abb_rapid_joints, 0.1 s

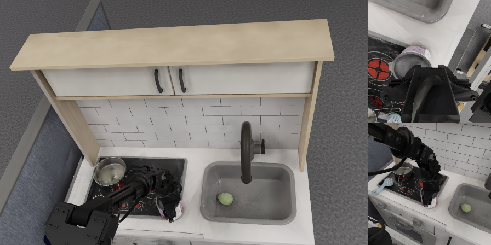R joints -10 -6 49 4 45 58, 204 -33 64, 2 -1 -100, -93 -36 -1, 26. Camera -194 -255 886, 62 21 -76, 15 -98 -15
MoveAbsJ [-9.6,-6.3,49.2,4.2,45.0,58.1], vmax, fine, tool0;
g_MoveTo 26.4;

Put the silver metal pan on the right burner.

MoveAbsJ [-9.5,-7.4,47.7,3.7,48.0,58.1], vmax, fine, tool0;
g_MoveTo 27.1;
